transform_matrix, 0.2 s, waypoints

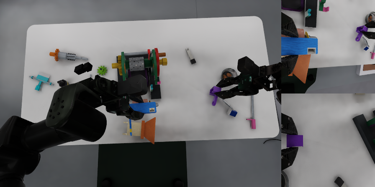R 426 -342 51, -3 53 -85, 92 -31 -23, 26. L 346 -5 180, -14 -52 -84, -98 -4 19, 38. Camera 284 -8 867, 17 1 -99, -3 -100 -1
right matrix: 0.387 0.922 -0.027 0.426 0.786 -0.314 0.533 -0.342 0.483 -0.228 -0.845 0.051; gripper: 0.026
left matrix: 0.132 -0.982 -0.137 0.346 -0.855 -0.043 -0.517 -0.005 0.502 0.185 -0.845 0.180; gripper: 0.038

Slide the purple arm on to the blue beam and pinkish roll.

right matrix: 0.316 0.947 0.060 0.426 0.796 -0.299 0.526 -0.340 0.516 -0.118 -0.848 0.077; gripper: 0.013
left matrix: 0.133 -0.982 -0.137 0.346 -0.854 -0.044 -0.518 -0.005 0.502 0.186 -0.845 0.181; gripper: 0.025
